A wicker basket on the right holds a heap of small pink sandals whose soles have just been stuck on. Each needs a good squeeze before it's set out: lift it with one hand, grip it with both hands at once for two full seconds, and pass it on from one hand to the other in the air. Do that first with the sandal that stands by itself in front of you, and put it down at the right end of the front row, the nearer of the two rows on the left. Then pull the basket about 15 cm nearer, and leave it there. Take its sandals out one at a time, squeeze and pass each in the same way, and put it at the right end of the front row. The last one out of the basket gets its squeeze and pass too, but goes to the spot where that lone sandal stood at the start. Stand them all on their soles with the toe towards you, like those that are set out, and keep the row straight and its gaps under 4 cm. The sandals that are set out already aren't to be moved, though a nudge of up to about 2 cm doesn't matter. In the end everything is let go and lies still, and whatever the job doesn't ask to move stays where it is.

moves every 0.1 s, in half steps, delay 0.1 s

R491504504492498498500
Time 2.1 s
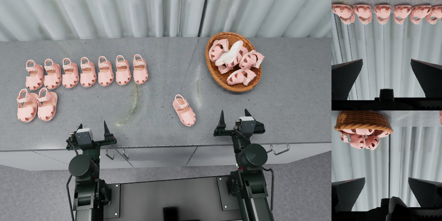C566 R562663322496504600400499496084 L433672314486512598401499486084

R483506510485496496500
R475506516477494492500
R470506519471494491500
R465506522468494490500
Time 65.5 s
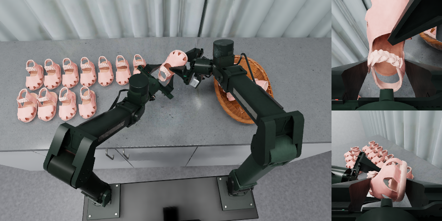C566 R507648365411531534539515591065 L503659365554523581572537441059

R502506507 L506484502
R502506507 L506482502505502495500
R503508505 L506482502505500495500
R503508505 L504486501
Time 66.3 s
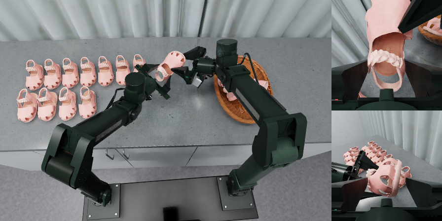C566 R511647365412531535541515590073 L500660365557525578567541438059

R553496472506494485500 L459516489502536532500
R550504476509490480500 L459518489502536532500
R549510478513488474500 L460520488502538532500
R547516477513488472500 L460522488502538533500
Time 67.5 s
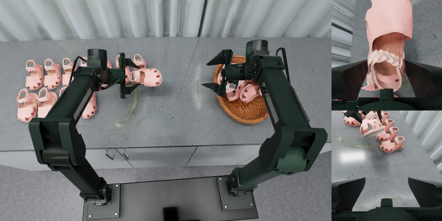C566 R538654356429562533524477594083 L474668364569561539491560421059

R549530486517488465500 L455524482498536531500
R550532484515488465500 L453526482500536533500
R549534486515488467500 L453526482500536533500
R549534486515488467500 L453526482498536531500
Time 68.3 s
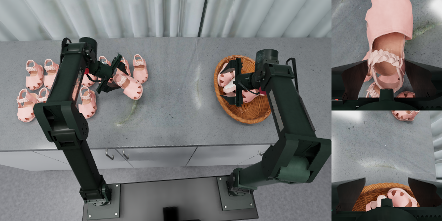C566 R555665351453579540498454589083 L457675362551585515438548438059

R549532494517488465500 L451526483496534530500
R549530496517488465500 L451526483496534530500
R549530496518488463500 L451526483498534531500
R548530498520488464500 L453526484498536531500
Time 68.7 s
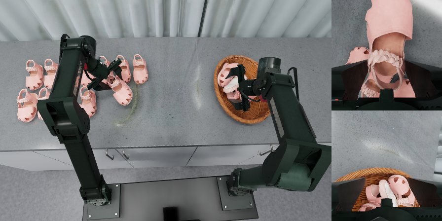C566 R563671350466583545482447583083 L448679361535593507419534453059

R548532500520488464500 L452528485496536532500
R547532502520488464500 L452530487496534532500
R542528505517490465500 L458532487497532528500
R535524507516492471500 L466530487498528524500
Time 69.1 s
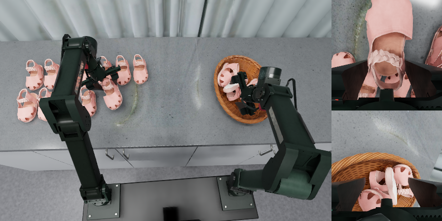C566 R571677349480583552466445576083 L440684360517599502406517471059

R525516507512494478500 L478524490497520518500
R519512507509494482500 L486518492496516514500
R516510508508496484500 L487516493497514510500
R514510508508496486500 L490518491497512510500
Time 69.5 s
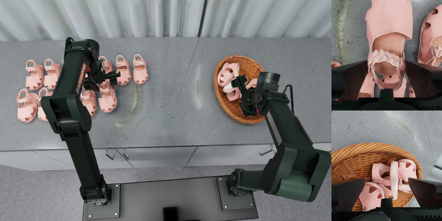C566 R575681350487582556456445571083 L435688359506600501402506483059

R513510505507496487500 L490516491498510508500
R509510506505498489500 L496514493497506505500
R506510508504498491500 L498514491497504503500
R506510508504498493500 L500516492495504503500
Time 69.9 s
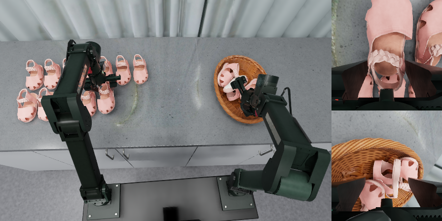C566 R576683351491581559452445569083 L434691359502600501401502488059

R505506505502498494500 L500512492
R504502501 L500506492
R504498501 L500506492
R504498501 L501506490
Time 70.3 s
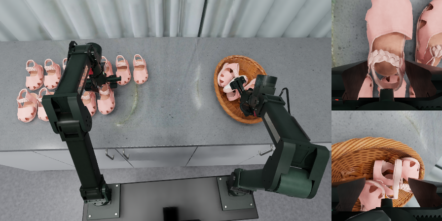C566 R576684351492581559451445568083 L434692359501600501401501489059

R504498501 L501504490
R504498501 L501504490
L500504492
L502504494
L501502496
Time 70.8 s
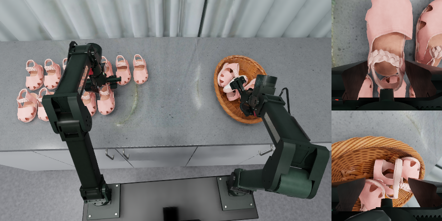C566 R577684351493581559450446568083 L434692359501600500401501490059

hold
hold
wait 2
R497514510 L498508499
R495526517 L499516498498498501500
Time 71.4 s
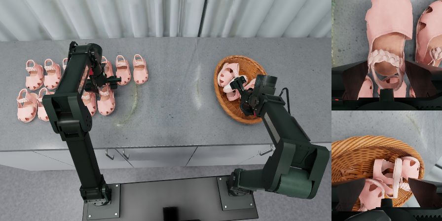C566 R577684352493580559450446568083 L434693358501600499401501490059

R496534522 L498518499
R497530520 L498516501500496500500
R498526516 L499512504
R496520514 L499510504
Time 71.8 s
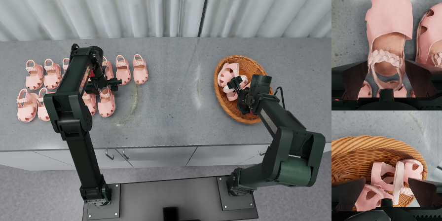C566 R576690356493580559449446567083 L434696357501600497401500489059

R497518510 L499510504
R498516508 L499508502
R498514508 L499506504
R498514508500502500494 L499506504
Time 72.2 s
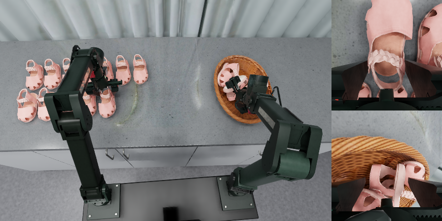C566 R575692358493580559449446567083 L434698357501600497401500489059

R498516508500502500494 L499506504
R501512504499502502495 L499506502
R500508500499502502488 L499502502500498500515
R499504498499500502488 L499500504500498500515
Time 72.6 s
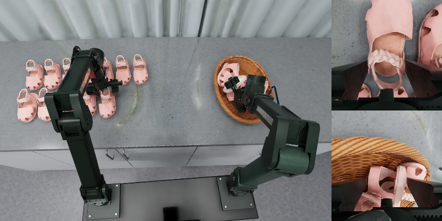C566 R575694359493580560449446567074 L434699357501600497401500489060

R499504498498500501488 L499500504500498500511
R498504499499500502488 L499498504
R498504499499500502488
R498502499499500502488
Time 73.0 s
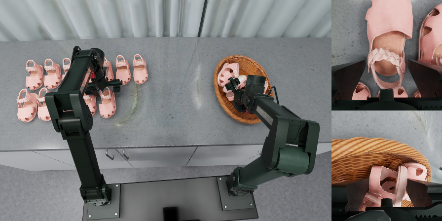C566 R575694359493580560449446567064 L434699358501600497401500489073

R498502499499500502494
R498502499499500502494
R499502498498500499494
R499502498498500499504
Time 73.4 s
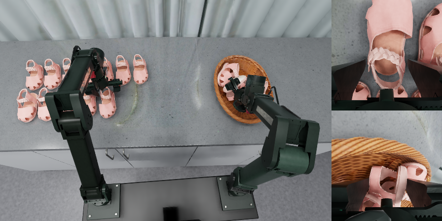C566 R575694359493580560450446567063 L434699358501600497401500488073

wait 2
R498476506 L500476500
R499452512 L499452502502500499500
R494430517496504507500 L511446499514502495500
R487418519493508513500 L522452495523506491500
R486434513493508513500 L525466500523506491500
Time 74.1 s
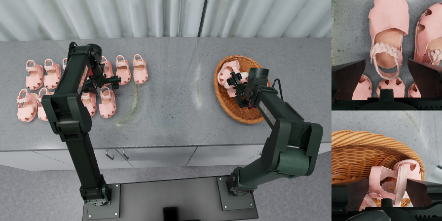C566 R575686361492582557453447570063 L434691357501600501401502488073

R473442508487510517500 L531474506527506492500
R464440505484512521500 L539474502531508492500
R468450504489510518500 L534476505527506492500
R465456501487510517500 L535474509529506491500
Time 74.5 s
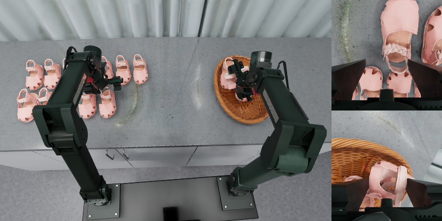C566 R570675363487585551463448577063 L439686356506598516401507492073

R458454503482512520500 L542474505534508488500
R447446505479514524500 L551466503541510486511
R444448502478516527500 L554462508545508487511
R443454498476518527500 L554466508543508486506
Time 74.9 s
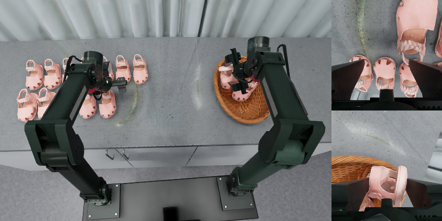C566 R561665365478588543475452584063 L447682355513593535401514499080

R441456497476518527500 L554464508543508486500
R439460497476518527500 L554464508545508487500
R437466496474518528500 L554462508545508487500
R436470498474518530500 L554460508545508487500
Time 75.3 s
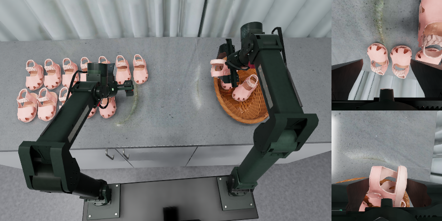C566 R550657366467588533492462592063 L456677354521580556402521508083

R436474498474520530500 L554460506545508487500
R436476498474520530500 L555458504545508487500
R435478497474520530500 L555458504545508487500
R434482499474520530500 L553456503545508487500
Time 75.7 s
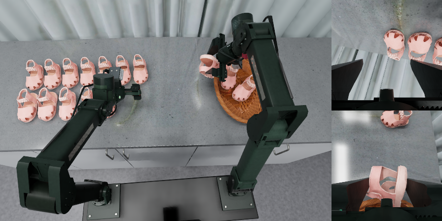C566 R538653367454585524509477597063 L465673354530563572405525518083

R436484500473520532500 L551456503545508487500
R436486500473520532500 L549456502545508487500
R434486499473518532500 L548456500545506487500
R435488502473520532500 L548456498542506488500
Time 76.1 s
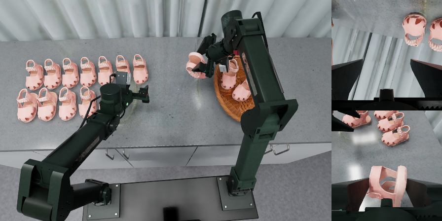C566 R526650367440578517522496597063 L475669353538542583408526529083

R435488504473520532500 L546454498542506488500
R433488503473520532500 L544456497542506488500
R435494502473518532500 L542458497540506488500
R458496503482512522500 L526466496529504491500
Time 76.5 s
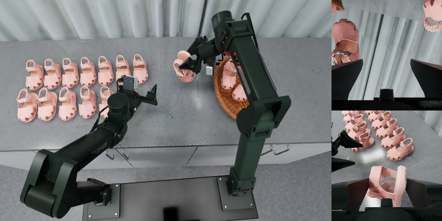C566 R514649368428568513533517593063 L484664353544520588411524539083

R466494504485510519500 L522468495525502492500
R468494502485512519500 L522474493525502492500
R465496501485510519500 L523476491522504493500
R475490500493506513500 L512478495516502496500
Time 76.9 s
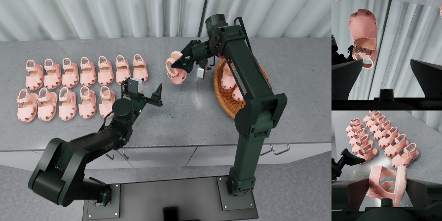C566 R508650369422561512537530588063 L489661352546506589413523544083

R480488499493504511500 L510480494516502496500
R482490497493504511500 L512486495513502497500
R480492497491504512500 L514484493513502497500
R480494497493504513500 L512482493513502497500
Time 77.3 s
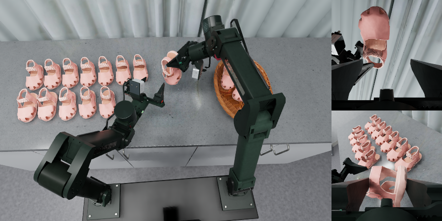C566 R504650369419557513538535585063 L491659352547499588414522546083

R486492498496504509500 L508486494511500497500
R486492498496504509500 L506486493511500497500
R484490498493504511500 L508486494513502497500
R486490498494502509500 L508488494511502499500
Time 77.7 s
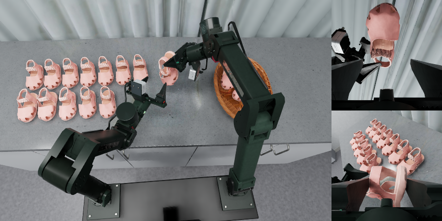C566 R502650369417554513539540583063 L493658352548494588415521548083

R490490497497500505500 L504490493508502500500
R495494497 L502490492
R497494497 L502492494
R497494497 L502494494
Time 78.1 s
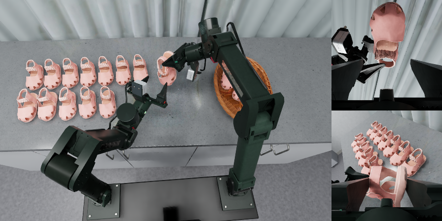C566 R501650369416553513539542582063 L493657352548491587415520549083

R497494497 L500494494
R497494497 L499496496
R499496498 L501496498
hold
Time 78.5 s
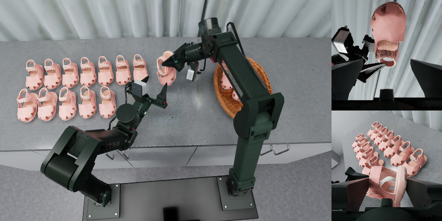C566 R501649369416552513539543582063 L493657351548490587415519549083

hold
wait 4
L509498515
L517498531500498500500
L525496546
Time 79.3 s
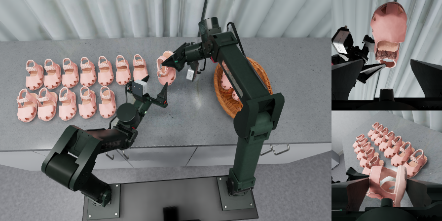C566 R501649369415552513538543582063 L494656353548489587415519549083

L524498550498496501500
L514502535
L510504532
L512502532
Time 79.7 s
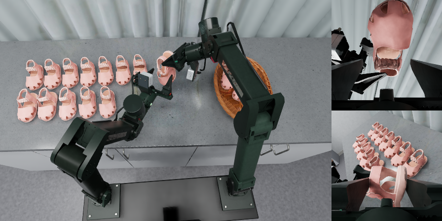C566 R501649369415552513538543582063 L499656360548489587415519549083

L512500532
L509502527498498501500
L509504523
L507504520
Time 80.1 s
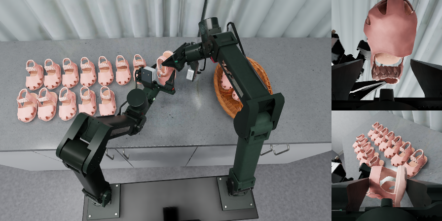C566 R501649369415552513538543582063 L501655365548490587415519549083

L506504518498496501500
L503502513
L503502513498498501494
L504502517498498501494
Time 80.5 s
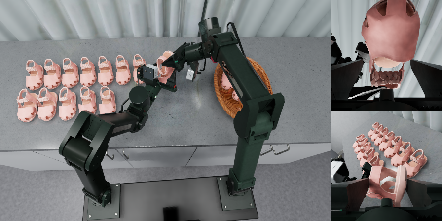C566 R501649369415552513538543582063 L502655367547490588414519548082

L504504516498498501488
L501506511498498501488
L498504506498498499488
L498502506500498500488
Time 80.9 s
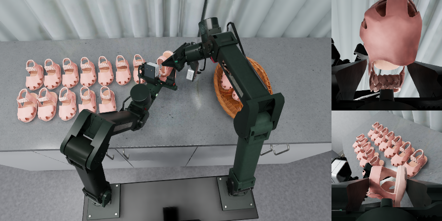C566 R501649369415552513538543582063 L503655369547491588414518548067

L498502506500498500488
L499502504500498500488
L499502504498498499488
L498502501498498499488
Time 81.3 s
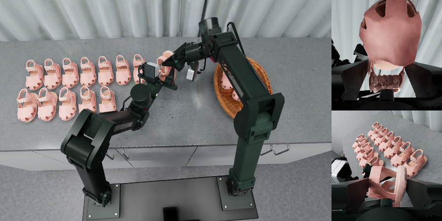C566 R501649369415552513538542582063 L503655369547491588414518548059

L498502501498498499494
L498502501500498500494
L498502501500498500494
L498502501500498500504
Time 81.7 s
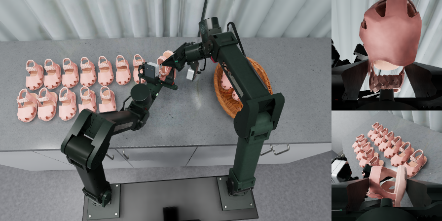C566 R501649369415552513539542582063 L503655369547491588414519548059

hold
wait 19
R500500500499500502520
R500500500499500502520
R500500500500500500513
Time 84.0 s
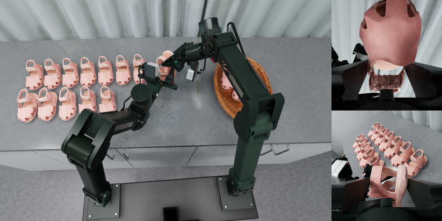C566 R500649369415551512538543582075 L502656369545491589413519546059

R503500505 L507494496
R503502505 L507492496
R503502505 L507492496
R503502505 L507494496
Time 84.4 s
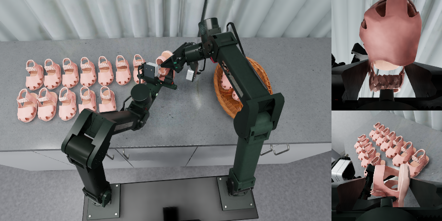C566 R500649368415551512537544582082 L502656370544492589413519545059

R518492503 L497500495496502501500
R533480498 L489504495491500504500
R547484494505494487500 L475514493484494506500
R553492487510486478500 L469522494480492507500
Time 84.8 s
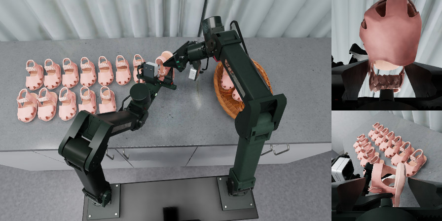C566 R504646369416552513538542583082 L501656369545496589413519545059

R556514482512480468500 L464526495477490509500
R559530480511478464500 L462526494477488509500
R561536481514478462500 L462526494477488509500
R561538481514478460500 L462526494477490509500
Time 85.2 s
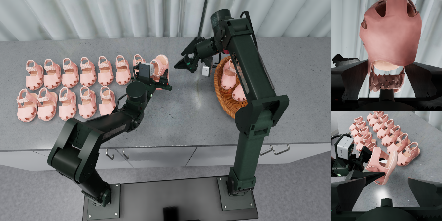C566 R513646366425565509534528590082 L495660367540510591410520538059

R562538483514476460500 L462526494477490509500
R562538483514476460500 L463526492478488507500
R562538483514476460500 L465524493478488507500
R562538483516478461500 L462522494478488507500
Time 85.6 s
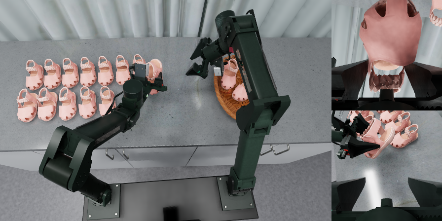C566 R524652363440580507525511596082 L489664366535525591407520530059

R563536481516478461500 L464520495477490509500
R562536485516478461500 L464518495479490509500
R563536487516476461500 L464518495480488507500
R563536487516476461500 L462520494480488507500
